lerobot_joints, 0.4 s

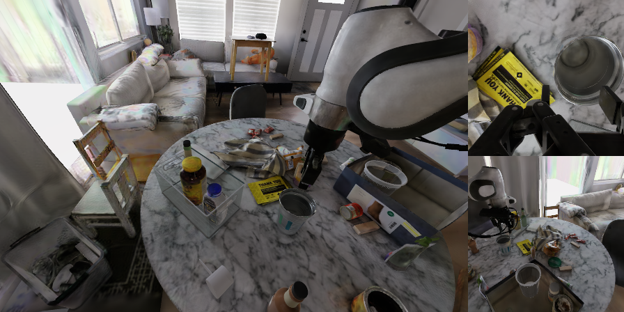R joints 9 8 -7 -123 1 134 -28, 563 21 184, 1 0 -100, -48 88 -1, 55. Camera 431 387 515, 59 -52 -62, -63 -78 5
{"j1.pos": 8.8, "j2.pos": 8.5, "j3.pos": -6.8, "j4.pos": -123.4, "j5.pos": 1.0, "j6.pos": 134.3, "j7.pos": -27.6, "grip.pos": 62}

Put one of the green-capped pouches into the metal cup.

{"j1.pos": 4.1, "j2.pos": 12.6, "j3.pos": -8.8, "j4.pos": -117.8, "j5.pos": 3.0, "j6.pos": 132.2, "j7.pos": -37.1, "grip.pos": 52}
